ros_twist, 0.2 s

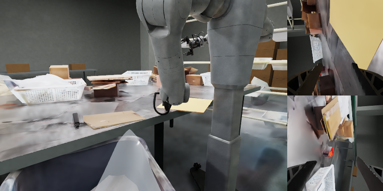R 498 -223 333, 67 66 -34, 24 24 94, 71. L 230 170 71, 78 -56 -28, -18 22 -96, 50. Camera -381 778 266, 78 -59 -21, -61 -80 -2

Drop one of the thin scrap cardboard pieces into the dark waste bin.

right_twist: {linear: {x: 0.000, y: 0.000, z: 0.000}, angular: {x: 0.00, y: 0.00, z: 0.00}}
right_gripper: {position: 0.072}
left_twist: {linear: {x: -0.298, y: -0.082, z: -0.059}, angular: {x: -0.29, y: -0.18, z: -0.43}}
left_gripper: {position: 0.050}
